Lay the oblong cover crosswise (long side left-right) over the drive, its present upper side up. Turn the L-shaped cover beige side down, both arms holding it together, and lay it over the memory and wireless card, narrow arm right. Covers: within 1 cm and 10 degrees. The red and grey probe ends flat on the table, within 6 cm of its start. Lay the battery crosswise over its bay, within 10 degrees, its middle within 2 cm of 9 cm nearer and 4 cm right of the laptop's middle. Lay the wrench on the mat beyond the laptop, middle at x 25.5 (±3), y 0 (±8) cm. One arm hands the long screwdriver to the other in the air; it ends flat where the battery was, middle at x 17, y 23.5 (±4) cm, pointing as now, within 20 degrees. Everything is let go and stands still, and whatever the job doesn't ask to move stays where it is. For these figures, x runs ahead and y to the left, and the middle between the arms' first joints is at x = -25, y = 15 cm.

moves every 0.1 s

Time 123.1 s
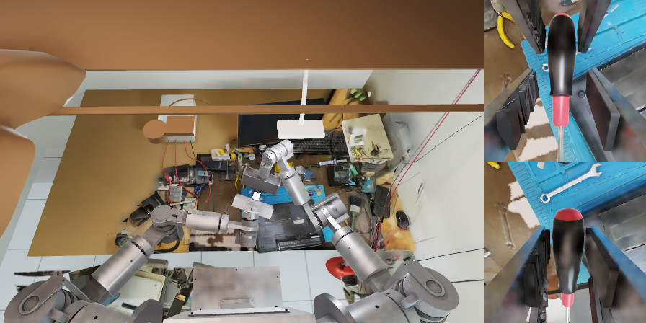C563 R528786353490599488594505468026e586749313 L526785345511588546594505467036e438728310

L500502501e498495504
L500501501500500500493e498494504
L499499502500500500493
L500500500500500500486
L500500500500500500486
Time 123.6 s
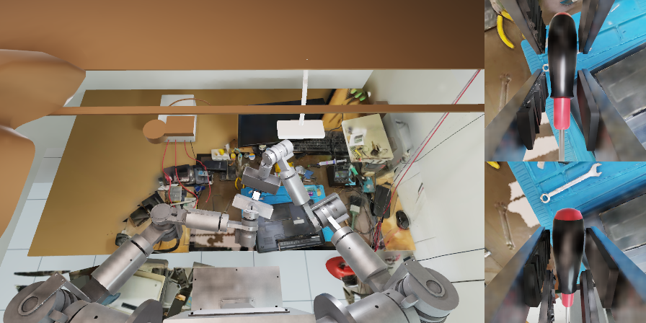C563 R528786353490599488594505468026e586749313 L526785345511588546594505467022e438727310

L500500500500500500488
L500500500500500500488
L500500500500500500489
L500500500500500500493
L500500500500500500493
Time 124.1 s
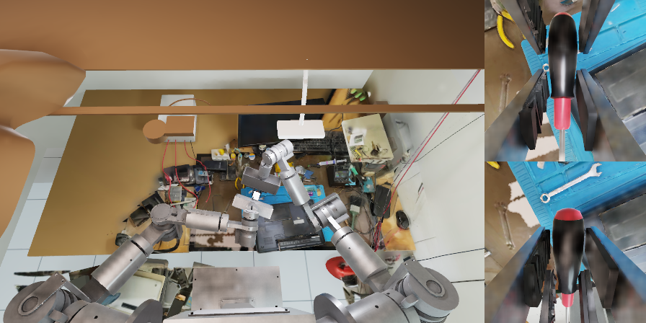C563 R528786353490599488594505468026e586749313 L526785345511588546594505467020e438727310

L500500500500500500493
hold
hold
hold
R500500500500500500517
R500500500500500500517
